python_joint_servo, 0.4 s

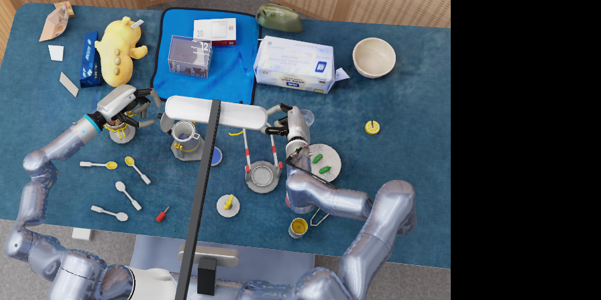R joints 52 -88 34 -103 1 65 -14, 478 -89 142, 31 93 -22, 88 -36 -30, 33, tips -17 98 120, -32 129 138, -27 82 75, -44 82 67, -61 88 57. L joints -16 -105 -88 -54 31 -51 67, 448 188 185, -24 -97 0, 94 -24 23, 33, tips 33 92 116, 58 127 135, 54 83 87, 90 89 99, 80 91 59. Camera -82 -48 1505, 32 3 -95, 11 -99 0
right.servo_j([0.916, -1.537, 0.600, -1.790, 0.017, 1.129, -0.246])
right.gripper.move(0.033)
right.move_thumb(-0.017, 0.098, 0.120)
right.move_index(-0.032, 0.129, 0.138)
right.move_middle(-0.027, 0.082, 0.075)
right.move_ring(-0.044, 0.082, 0.067)
right.move_little(-0.061, 0.088, 0.057)
left.servo_j([-0.278, -1.840, -1.536, -0.950, 0.535, -0.885, 1.177])
left.gripper.move(0.033)
left.move_thumb(0.033, 0.092, 0.116)
left.move_index(0.058, 0.127, 0.135)
left.move_middle(0.054, 0.083, 0.087)
left.move_ring(0.090, 0.089, 0.099)
left.move_little(0.080, 0.091, 0.059)

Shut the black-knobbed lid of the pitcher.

right.servo_j([1.040, -1.628, 0.653, -1.802, 0.122, 1.240, -0.265])
right.gripper.move(0.031)
left.gripper.move(0.031)
